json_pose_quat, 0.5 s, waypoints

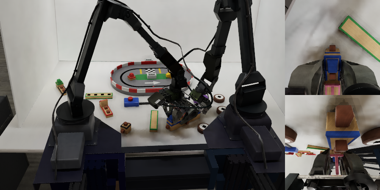R 133 -94 35, -35 61 -71, -86 -50 0, 31. L 113 -58 48, -1 2 -100, 87 50 0, 31. Camera -723 124 713, 84 -6 -55, -7 -100 0
{"right": {"position": [0.133, -0.094, 0.035], "rotation": [0.190, -0.803, 0.460, 0.327], "gripper": 0.031}, "left": {"position": [0.113, -0.058, 0.048], "rotation": [0.009, -0.502, -0.865, -0.005], "gripper": 0.031}}

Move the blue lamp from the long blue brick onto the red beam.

{"right": {"position": [0.136, -0.098, 0.030], "rotation": [0.182, -0.807, 0.464, 0.317], "gripper": 0.000}, "left": {"position": [0.113, -0.062, 0.062], "rotation": [0.000, -0.506, -0.863, 0.003], "gripper": 0.000}}
